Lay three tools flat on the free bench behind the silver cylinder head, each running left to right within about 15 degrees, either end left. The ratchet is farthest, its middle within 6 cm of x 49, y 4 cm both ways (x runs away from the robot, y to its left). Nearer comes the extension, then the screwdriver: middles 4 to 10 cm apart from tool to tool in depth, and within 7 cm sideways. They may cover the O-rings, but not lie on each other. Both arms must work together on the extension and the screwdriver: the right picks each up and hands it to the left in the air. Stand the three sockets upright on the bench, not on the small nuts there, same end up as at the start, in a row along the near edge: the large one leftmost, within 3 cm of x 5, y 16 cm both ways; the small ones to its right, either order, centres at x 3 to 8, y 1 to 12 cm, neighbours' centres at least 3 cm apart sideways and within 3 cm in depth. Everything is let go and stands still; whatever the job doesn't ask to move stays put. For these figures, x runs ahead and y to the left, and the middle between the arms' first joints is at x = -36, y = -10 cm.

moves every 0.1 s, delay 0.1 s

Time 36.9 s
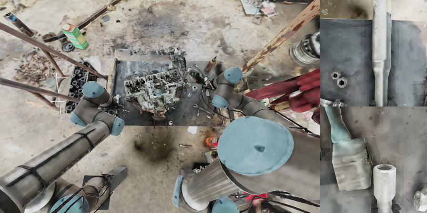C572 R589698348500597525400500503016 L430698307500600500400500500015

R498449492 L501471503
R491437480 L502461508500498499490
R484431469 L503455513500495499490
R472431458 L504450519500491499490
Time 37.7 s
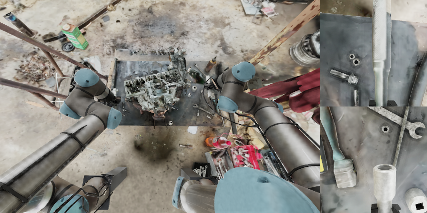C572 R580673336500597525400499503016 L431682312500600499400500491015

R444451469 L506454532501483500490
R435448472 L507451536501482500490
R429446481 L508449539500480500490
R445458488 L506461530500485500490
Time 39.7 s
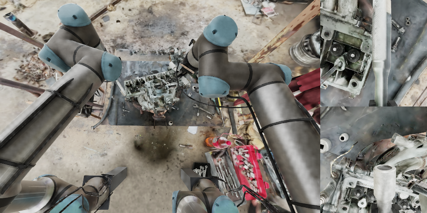C572 R528633334485597521418500442016 L438645341500600500418500443015

R480484511500467500490 L502484513500494500490
R480485511500467500490 L502484513500494500490
R480485512501466501490 L502484513500494500490
R480485512501466501490 L502484513500494500490
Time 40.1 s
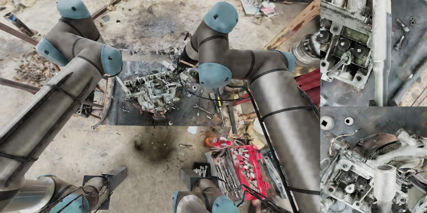C572 R523630337480597515437500422016 L438642344500600500421499439015

R481485512501466501490 L502485513500494500490
R481485512501467500490 L502485513500494500490
R481485512501467500490 L502485513500494500490
R481485512501467500490 L502485513501494500490
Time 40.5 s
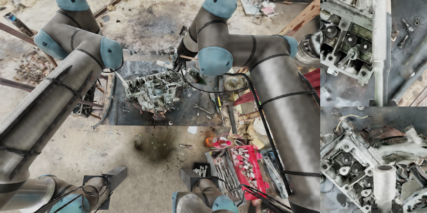C572 R518626340476597509462499408016 L439638347500600499424499436015

R481485512500467500490 L501485513501494500490
R484487511500471500490 L501487511501495500490
R487489509500476500490 L500488510500495500490
R491492507500484500490 L500491507500497500490
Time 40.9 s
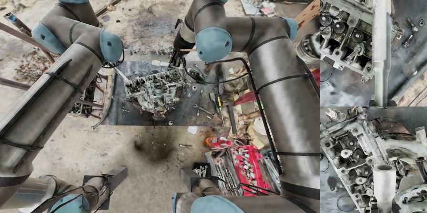C572 R514623342475597503487499401016 L440635350500600500427500432015

R494495504501490500490 L500494505
R497497503501495500490 L500496503
R498498502 L499497501
R499498501 L499498501
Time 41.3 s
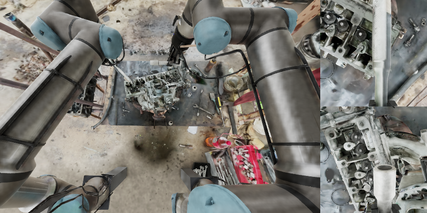C572 R512622343475597500498499400016 L440634351500600500428499431015

L499498501
hold
hold
hold
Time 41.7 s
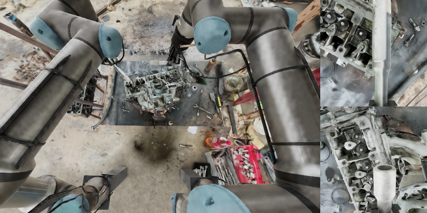C572 R512622344475597500499500400016 L440633352500600500428500430015

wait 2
L502504505500498500490
L506513519500493500490
L512527540500486500490
L518545564500478500490
L523565584500470500490
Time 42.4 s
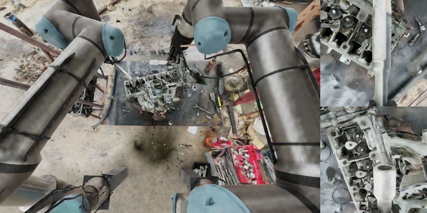C572 R512621344475597501499500400016 L441636356500600499432499427015

L526585598500463500490
L521572579500470500490
L520585580501467500490
L519596578501466500490
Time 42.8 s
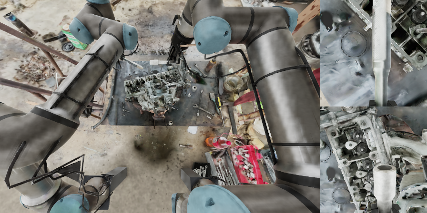C572 R512621344475597501498500400016 L446653376500600499453499412015

L517608578501464500490
L513587560500471500490
L510587553500473500490
L507578542500476500490
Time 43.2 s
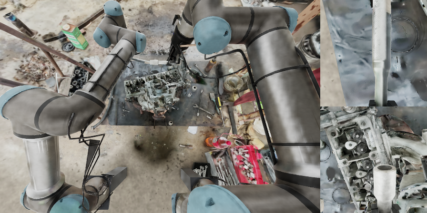C572 R512621344475597500498500400016 L451676394500600500479500402015

L505564532500481500490
L503546522500487500490
L502528513500492500490
L501515507500496500490
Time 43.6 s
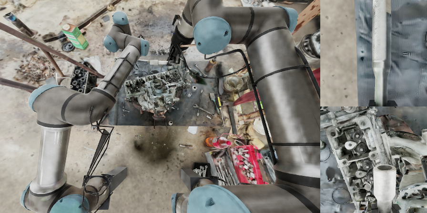C572 R512621344475597500498500400016 L452692402500600499496499400015

L501507504
L501503502
hold
hold
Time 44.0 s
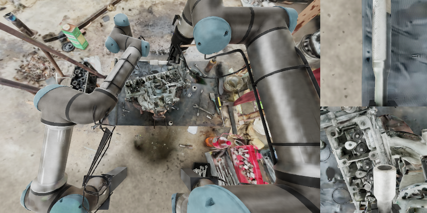C572 R512621344475597500498500400016 L452694404500600499498499400015

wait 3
L500504499
L500508499
L500511500
L500513500
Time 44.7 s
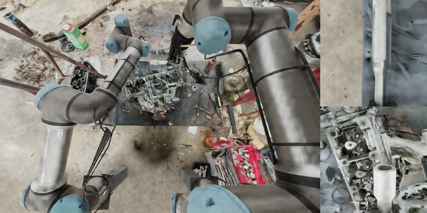C572 R512621344475597500498500400016 L452695404500600499498499400015

L500512500
L500510500
L500507500500500500514
L500504499500500500514
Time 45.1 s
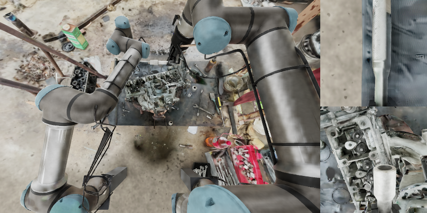C572 R512621344475597500498500400016 L452697404500600499498499400015

L500503499500500500514
L500502499500500500514
L500494499500500500513
L500486500
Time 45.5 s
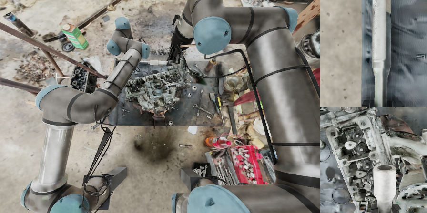C572 R512621344475597500498500400016 L452698404500600499498499400029

L500469498500500499500
L500454497500500498500
L501438486500500495511
L501428475500500493511
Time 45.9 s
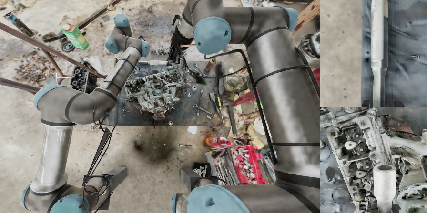C572 R512621344475597500498500400016 L453693403501600499498499400029

L503423461500500492511
L504423450500500491511
L503441459500500493506
L505442454500500492500
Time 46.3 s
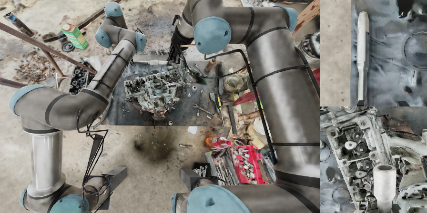C572 R512621344475597500498500400016 L453675395507600499498499400040

L507443450500500492500
L511439443500500491500
L514435437500500490500
L512450450500500492500
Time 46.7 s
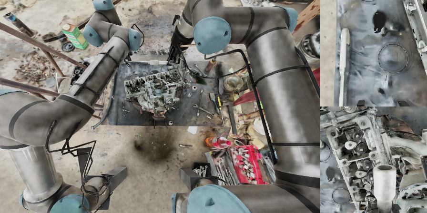C572 R512621344475597500498500400016 L455661384514599499498499400040

L515449449500500492500
L517448447500500492500
L523443443500500491500
L528438439500500491500
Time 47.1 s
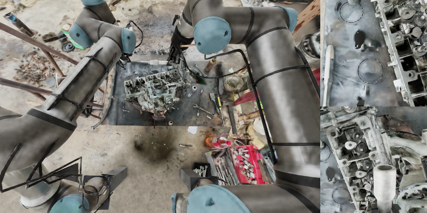C572 R512621344475597500498500400016 L458648371521598499498499400040

L523451452500500493500
L528450454500500492500
L532449454500500492500
L542444454500500491500
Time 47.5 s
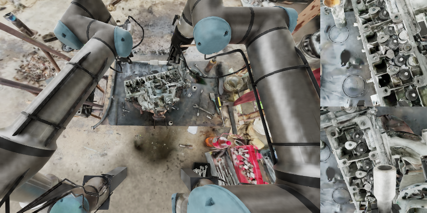C572 R512621344475597500498500400016 L465635358527596499498500400040

L550440455500500491500
L541453466500500493500
L542457473500500493500
L542461479500500493500
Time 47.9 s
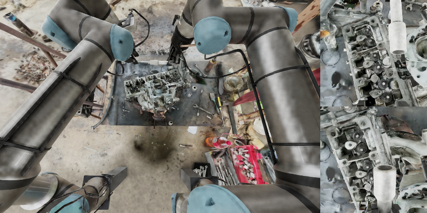C572 R512621344475597500498500400016 L475622348534594500499500400040

L540466486500500494500
L538469490500500495500
L529477494500500496500
L522483497
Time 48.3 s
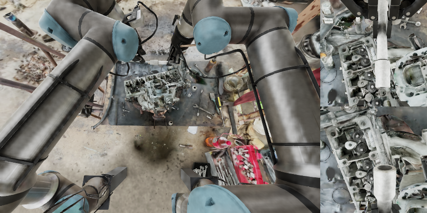C572 R512621344475597500498500400016 L485614345539592500499500400040

L514490498
L508494499
L504497500
L502499500
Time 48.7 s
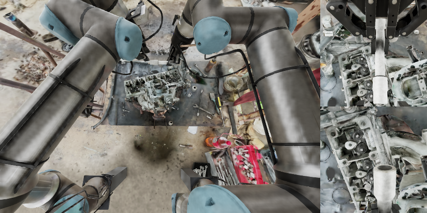C572 R512621344475597500498500400016 L489611344540591500499500400040

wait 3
R496498500
R492495500
R478486501
R466477500
R462475500
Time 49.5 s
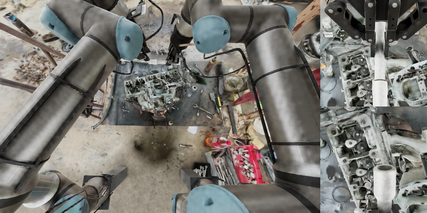C572 R510620344475597501498500400016 L489611344541591499499500400040

R462474500
R467478500
R471481500
R478486500
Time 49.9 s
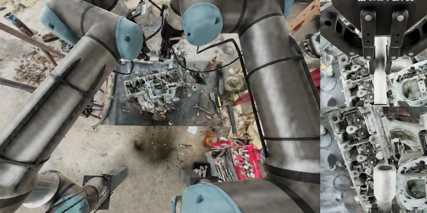C572 R501614344475597501498500400016 L489611344541591499499500400040

R484490500
R490494500
R494496500
R497498500
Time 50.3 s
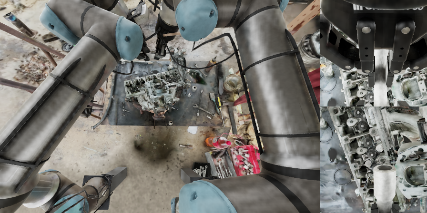C572 R497611344475597501498500400016 L489611344541591499499500400040

R498499499
hold
hold
L500500500500500500460
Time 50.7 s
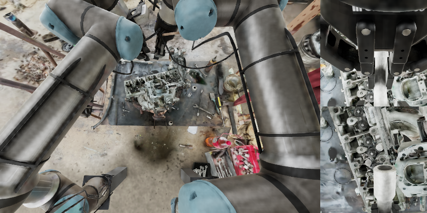C572 R497611344475597500498500400016 L489611344541591499499500400040

L500499500500500500460
L500499500500500500460
hold
L500499500500500500469
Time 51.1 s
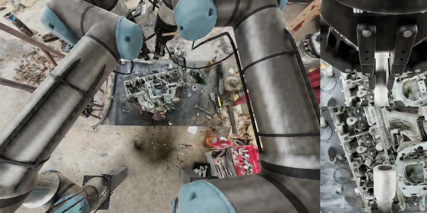C572 R497611344475597500498500400016 L489611344541591499499500400024

L500500500500500500483
L500499500500500500484
L500500500500500500484
R500500500500500500517 L500500500500500500484
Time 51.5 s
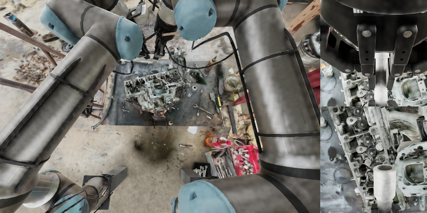C572 R496611344475597500498500400016 L489611344540591499499500400016

R500500500500500500517
R502497500500500500517
R504494500500500500517
R508488500500500500516
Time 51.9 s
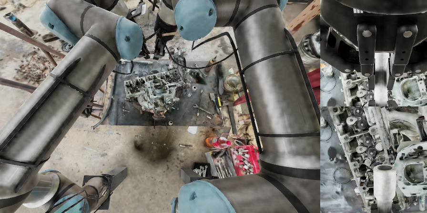C572 R497611344475597500498500400024 L489611344540591499499500400016

R511482501
R511482501
R510484501
R507488501
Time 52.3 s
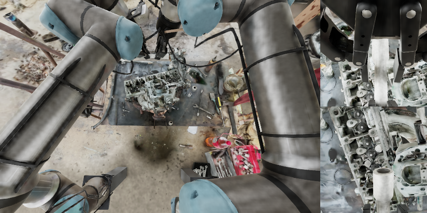C572 R499608344475597500499500400032 L489611344540591499499500400016

R505492501
R503495501
R502497501
R501498501
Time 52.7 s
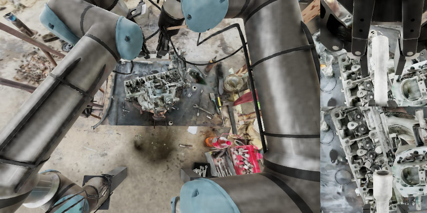C572 R500606344475597500499500400032 L489611344541591499499500400016

hold
hold
hold
hold
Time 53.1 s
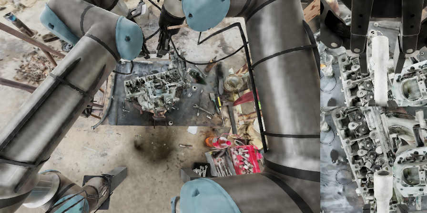C572 R500605344475597500498500400032 L489611344541591499499500400016

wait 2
L497509509
L489535533
L474575565
L454619596
L458605583
L466581561
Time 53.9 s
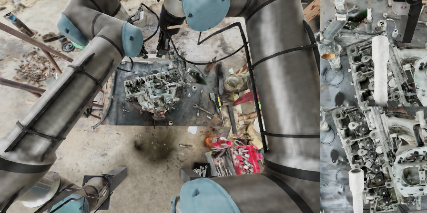C572 R500605344475597500498500400032 L484626357540592499499500400016

L452604567
L462580550
L440617564
L451593549
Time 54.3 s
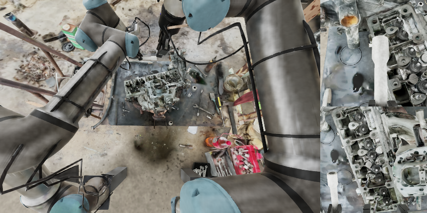C572 R500605344475597500498500400032 L474649373540592499499500400016

L435618553
L450590538
L443600536
L450586528
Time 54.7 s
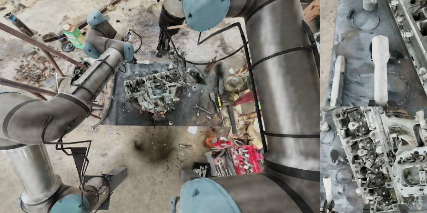C572 R500605344475597500498500400032 L460674385540592499499500400016

L463564520
L475541512
L487522507
L493510504
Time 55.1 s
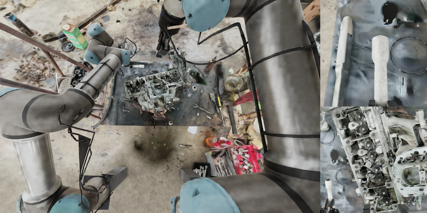C572 R500605344475597500498500400032 L451691390540592499499500400016

L497504502
L499502502
hold
hold
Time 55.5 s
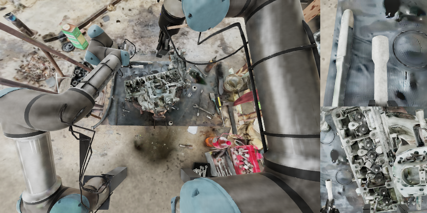C572 R500605344475597500498500400032 L449693391540591499499500400016

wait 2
R505504502500502500500
R521515508499507499500
R545532516498515498500
R575552523497525497500
R605573525496535495500
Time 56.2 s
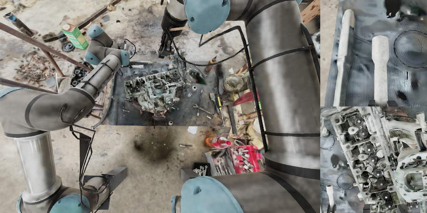C572 R505609346475597501493499400032 L449693391541591499499500400016

R590561519497530496500
R610575513496537495500
R627588503495543494500
R605572499496535495500
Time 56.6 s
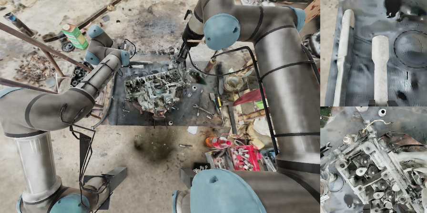C572 R528626351480598504466496406032 L449693391541591499499500400016

R622585486496542495500
R590562486497531496500
R606576472496539495500
R580557475497529496500
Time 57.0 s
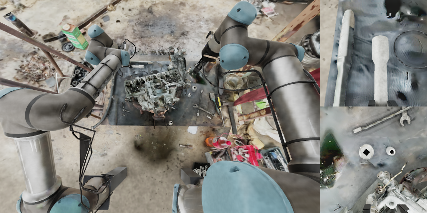C572 R555645350485599506438495422032 L450693391541591499499500400016

R596570460497537496500
R605579444496543495500
R585564451497536496500
R587569438497539496500
